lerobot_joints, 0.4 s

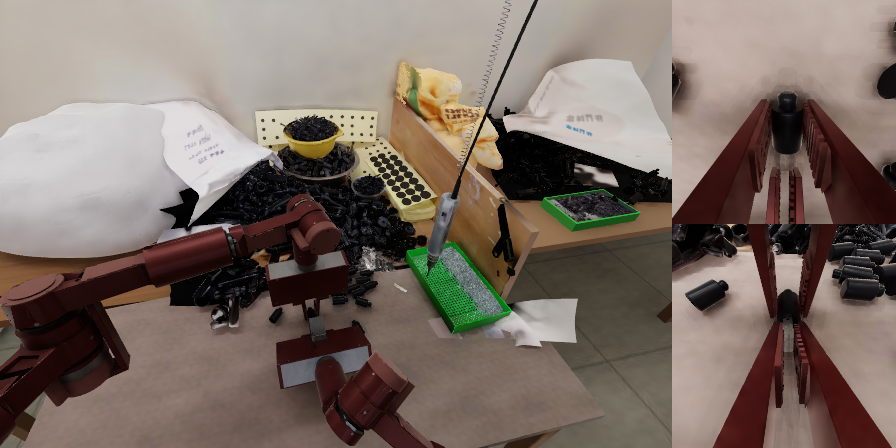R joints 144 -94 -140 -93 -9 76 41, 569 49 26, 80 20 -56, 24 -97 0, 6. L joints -4 93 -6 -61 -75 89 -78, 617 60 19, 0 0 -100, 26 -96 0, 19. Base. Camera 179 1 641, 77 0 -64, 0 -100 0
{"right_j1.pos": 144.2, "right_j2.pos": -94.4, "right_j3.pos": -140.0, "right_j4.pos": -92.6, "right_j5.pos": -9.2, "right_j6.pos": 75.5, "right_j7.pos": 40.6, "right_grip.pos": 7, "left_j1.pos": -4.2, "left_j2.pos": 92.6, "left_j3.pos": -5.8, "left_j4.pos": -61.0, "left_j5.pos": -75.3, "left_j6.pos": 89.1, "left_j7.pos": -78.3, "left_grip.pos": 21, "forward.pos": 0.0, "left.pos": 0.0, "turn_left.pos": 0.0}

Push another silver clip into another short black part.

{"right_j1.pos": 144.6, "right_j2.pos": -94.7, "right_j3.pos": -139.8, "right_j4.pos": -91.7, "right_j5.pos": -9.0, "right_j6.pos": 75.4, "right_j7.pos": 40.5, "right_grip.pos": 0, "left_j1.pos": -4.2, "left_j2.pos": 92.6, "left_j3.pos": -5.8, "left_j4.pos": -61.0, "left_j5.pos": -75.3, "left_j6.pos": 89.1, "left_j7.pos": -78.3, "left_grip.pos": 13, "forward.pos": 0.0, "left.pos": 0.0, "turn_left.pos": 0.0}
